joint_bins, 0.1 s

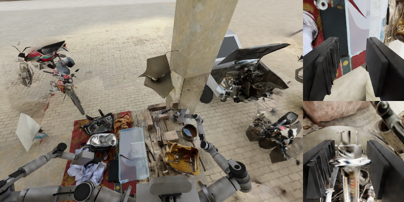R joints 153 -86 -30 -28 8 52 -94, 749 -258 57, 62 41 -67, 76 -51 40, 35. L joints 164 23 -131 -112 -139 49 11, 255 468 187, 7 -64 -77, 6 -76 64, 30. Camera -122 73 1206, 70 -4 -72, -7 -100 -1

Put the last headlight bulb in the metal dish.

128 129 129 133 128 124 126 111 128 128 128 128 128 128 128 102
